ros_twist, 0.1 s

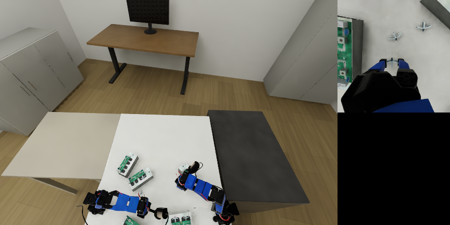R 102 -95 59, -1 0 -100, -71 -71 0, 24. L -11 70 43, 0 1 -100, 96 -26 0, 25. Camera -80 -37 876, 64 3 -77, 7 -100 1

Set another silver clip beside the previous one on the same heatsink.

right_twist: {linear: {x: 0.068, y: -0.032, z: 0.146}, angular: {x: 0.34, y: -0.18, z: -0.15}}
right_gripper: {position: 0.012}
left_twist: {linear: {x: 0.099, y: 0.075, z: 0.051}, angular: {x: -0.06, y: 0.02, z: -0.47}}
left_gripper: {position: 0.012}
